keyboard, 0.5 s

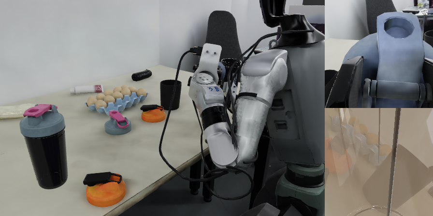R 139 321 906, -97 -11 23, 25 -62 74, 72. L 144 189 802, 27 -12 96, 96 15 -25, 42. Camera 411, 0 37 93, 100 0 0

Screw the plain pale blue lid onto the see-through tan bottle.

R> w2 x41 L> a1 f15 w3 k2 q5 l4 x42
